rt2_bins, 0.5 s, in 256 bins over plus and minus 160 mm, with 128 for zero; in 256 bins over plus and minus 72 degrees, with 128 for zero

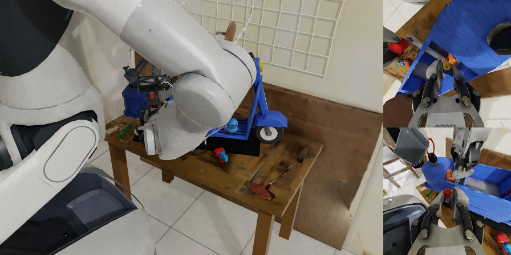R 288 -9 155, 46 87 -20, 88 -47 1, 15. L 361 52 143, -3 1 -100, 18 98 0, 18. Camera -219 -780 684, 54 64 -55, 76 -65 0

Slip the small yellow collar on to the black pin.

0 128 129 122 128 128 128 255 128 128 128 128 128 128 248
